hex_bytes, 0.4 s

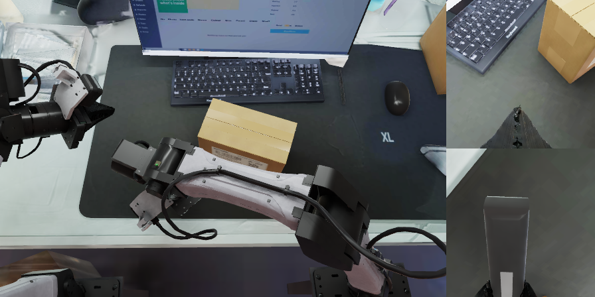R -87 733 210, -2 99 17, -66 -14 73, 15. L -216 591 325, 69 58 45, 55 0 -84, 0. Camera 813, 1 92 39, 100 -1 0

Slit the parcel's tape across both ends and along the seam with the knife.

6D083255C774AB9DD5FFF803804802800800800FFF
